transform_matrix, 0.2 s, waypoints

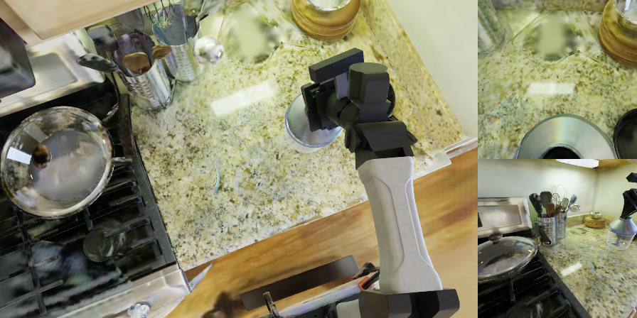R 457 -89 188, 71 5 -70, 8 -100 1, 53. Camera 246 165 903, 22 -7 -97, -33 -94 0
matrix: 0.701 0.078 0.709 0.457 0.060 -0.997 0.050 -0.089 0.710 0.008 -0.704 0.188; gripper: 0.053

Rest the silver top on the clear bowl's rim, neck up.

matrix: 0.723 0.087 0.685 0.455 0.060 -0.996 0.064 -0.088 0.688 -0.005 -0.726 0.179; gripper: 0.018
